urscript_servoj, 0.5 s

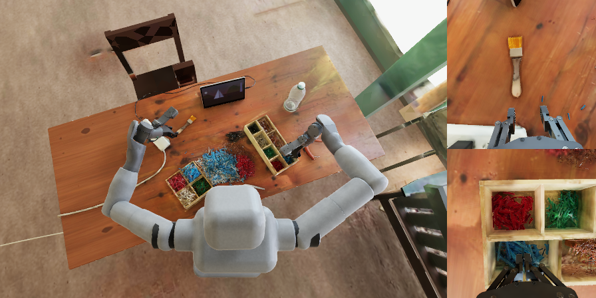R joints 98 56 -129 -77 25 -24 65, 380 -309 58, -20 32 -93, 85 52 0, 3. L joints -34 54 29 -93 -20 63 -50, 502 285 112, 39 -33 -86, -65 -76 0, 37. Camera 17 36 1271, 31 -1 -95, -1 -100 0
servoj([1.7093, 0.9855, -2.2480, -1.3421, 0.4284, -0.4249, 1.1297]) # right
rq_move(245) # right
servoj([-0.6009, 0.9472, 0.5017, -1.6200, -0.3437, 1.1056, -0.8672]) # left
rq_move(125) # left

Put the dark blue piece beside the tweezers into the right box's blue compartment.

servoj([1.6698, 0.9634, -2.2494, -1.3228, 0.4209, -0.4208, 1.0887]) # right
rq_move(255) # right
